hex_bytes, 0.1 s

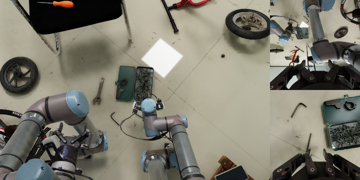R 19 1382 142, 0 100 0, 28 0 96, 50. L -269 815 38, -4 59 81, -99 -11 3, 88. Camera 1439, -4 98 20, 100 4 0

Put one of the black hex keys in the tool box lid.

7DB7DF8197FF8008426D3800800800800800800001
